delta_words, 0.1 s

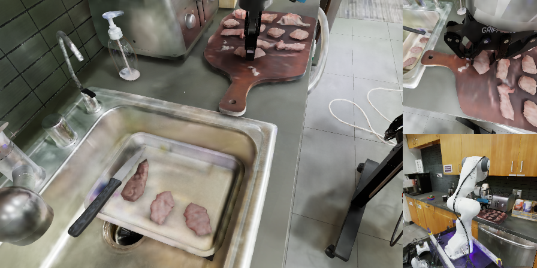R 103 377 572, 1 100 -2, 20 1 98, 48. Camera 422, -5 78 63, 100 7 0

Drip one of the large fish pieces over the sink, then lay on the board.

R left 9 down 9 near 2 ccw 1 close 40
